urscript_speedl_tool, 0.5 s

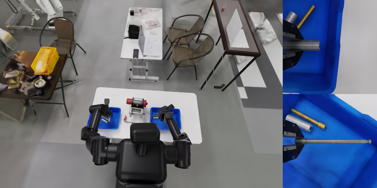R 231 1534 568, 4 100 2, 52 -1 -86, 15. L -301 1530 602, -1 98 18, 100 0 2, 24. Camera 1605, 2 87 49, 100 -2 0

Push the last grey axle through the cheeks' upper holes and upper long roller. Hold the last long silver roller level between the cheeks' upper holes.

speedl(in_tool([0.035, 0.017, -0.075, 0.06, 0.01, -0.94]), a=5) # right
rq_move(255) # right
speedl(in_tool([-0.021, 0.087, -0.079, -0.06, 0.54, 0.83]), a=5) # left
rq_move(255) # left
